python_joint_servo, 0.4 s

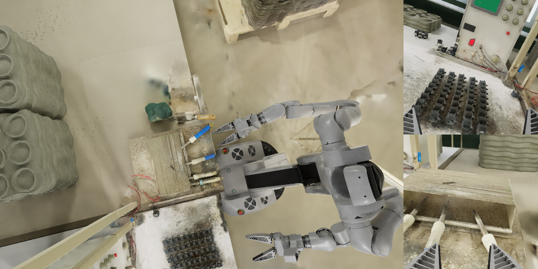R joints -126 -3 30 -156 16 -37 23, 390 -299 124, 89 15 -43, 17 -98 1, 54. L joints 141 -18 -8 -168 -16 30 -12, 364 253 184, 95 -1 -33, 10 -94 32, 119. Camera 523 -195 1444, -4 -11 -99, -97 23 2
right.servo_j([-2.198, -0.050, 0.522, -2.726, 0.283, -0.646, 0.409])
right.gripper.move(0.054)
left.servo_j([2.453, -0.307, -0.147, -2.927, -0.285, 0.521, -0.213])
left.gripper.move(0.119)

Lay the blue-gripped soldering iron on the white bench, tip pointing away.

right.servo_j([-2.002, -0.295, 0.653, -2.456, 0.346, -0.698, 0.620])
right.gripper.move(0.056)
